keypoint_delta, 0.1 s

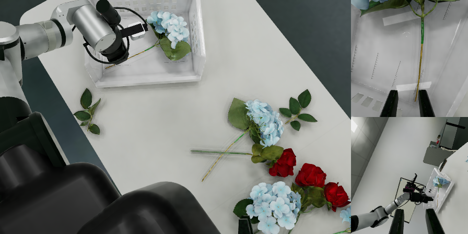R 154 895 -9, -7 -17 98, 29 94 18, 27. L -177 1088 502, 14 98 17, 40 10 -91, 27. Camera 1174, 0 97 26, 100 0 0

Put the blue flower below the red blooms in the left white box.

R500500500499496499501504501 L501448499501501496498500505
